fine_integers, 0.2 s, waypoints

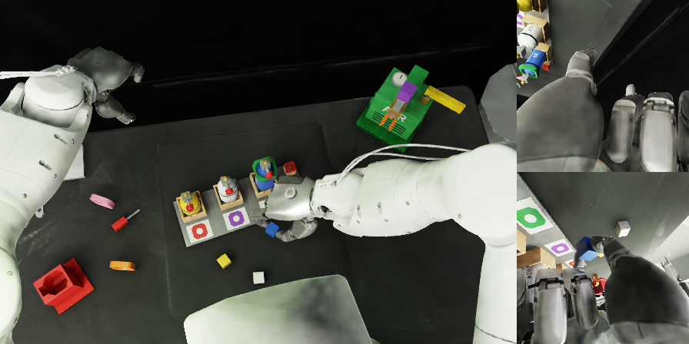R 369 -42 69, -15 21 -97, -77 -64 -2, 18, tips -49 -82 197, -47 -108 197, -27 -76 100, -7 -79 93, 14 -82 85. L 642 191 217, 11 -5 -99, 96 -27 12, 66, tips -54 58 198, -53 136 199, -26 77 98, -6 78 94, 16 80 88. Camera 170 25 1028, 32 -6 -94, -18 -98 0
36880,-4238,6927,-27105,12730,3401,1820,-4884,-8170,19650,-4745,-10834,19705,-2736,-7605,9981,-702,-7870,9258,1385,-8201,8450,64214,19062,21661,24160,18353,890,6613,-5449,5763,19832,-5316,13560,19880,-2582,7721,9844,-553,7831,9399,1589,8045,8817

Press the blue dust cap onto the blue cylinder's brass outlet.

42685,-3855,17572,-22131,18875,2742,0,-4887,-8161,19654,-4739,-10821,19700,-2737,-7606,9980,-703,-7872,9256,1391,-8193,8459,64209,19039,21666,24129,18415,923,6853,-5447,5773,19833,-5309,13544,19880,-2578,7716,9851,-554,7832,9399,1592,8041,8822
